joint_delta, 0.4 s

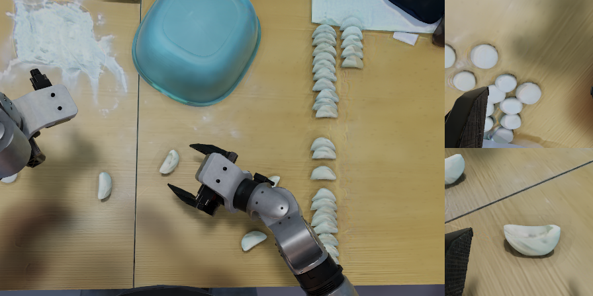R joints -8 -32 20 -25 16 33 33, 243 -20 60, 42 78 -46, 88 -48 -1, 67. L joints -85 71 -73 -10 -24 76 -68, 272 205 111, 0 -2 -100, -86 -51 1, 56. Camera 135 4 865, 17 -10 -98, 0 -99 10

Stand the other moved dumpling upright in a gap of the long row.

R487524524553479467496501 L500500500500500500500501
